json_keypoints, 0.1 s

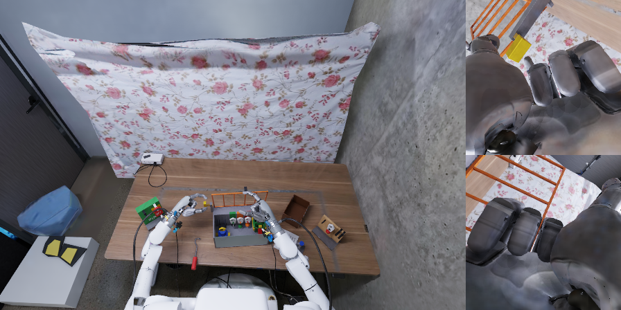R 472 -31 333, 14 99 -2, -98 14 13, 94, tips -65 -110 234, -63 -222 232, -22 -137 133, -3 -139 130, 16 -145 125. L 527 160 232, 9 -94 -34, 100 9 0, 44, tips -78 137 222, -79 192 222, -35 144 124, -15 144 123, 4 153 118. Camera -81 -19 1332, 65 3 -76, 3 -100 -2
{"right": {"points": [455.0, -149.9, 335.1, 528.1, -39.3, 325.7, 416.3, -22.9, 340.8], "thumb": [-65.5, -110.5, 233.8], "index": [-62.9, -221.5, 232.2], "middle": [-21.7, -137.1, 133.3], "ring": [-2.8, -139.1, 130.1], "little": [16.1, -145.4, 124.6]}, "left": {"points": [516.3, 272.4, 273.1, 558.7, 163.0, 232.3, 494.7, 157.1, 232.2], "thumb": [-77.9, 136.8, 221.8], "index": [-78.8, 192.2, 222.1], "middle": [-35.1, 143.8, 124.1], "ring": [-15.3, 144.2, 123.4], "little": [4.4, 152.7, 117.5]}}

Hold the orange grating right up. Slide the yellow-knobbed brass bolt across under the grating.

{"right": {"points": [455.1, -149.7, 335.1, 528.2, -39.1, 325.7, 416.4, -22.7, 340.8], "index": [-62.9, -221.6, 232.2]}, "left": {"points": [516.1, 272.4, 272.9, 558.8, 163.0, 232.4, 494.6, 157.0, 232.2]}}
